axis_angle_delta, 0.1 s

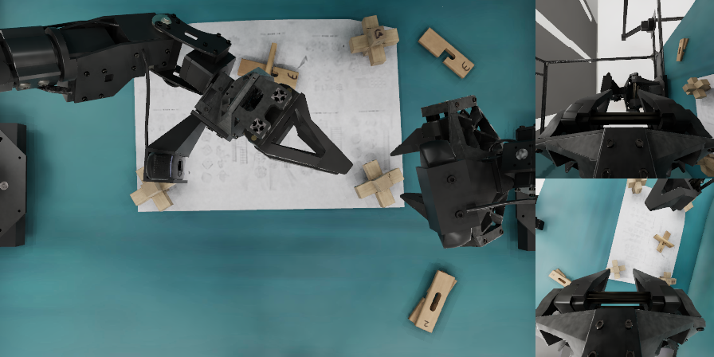R 15 -158 168, -4 52 -85, 96 25 11, 47. L 23 -55 265, -58 -81 3, 2 -5 -100, 56. Camera -4 6 698, 2 0 -100, 1 -100 0

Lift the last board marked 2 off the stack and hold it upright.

right position: -7.8 -3.5 0.1; rotation: 0.11 -0.08 0.99 19.1; gripper: 4.8
left position: 5.0 -0.3 -2.6; rotation: 0.45 0.17 0.88 5.8; gripper: 5.7
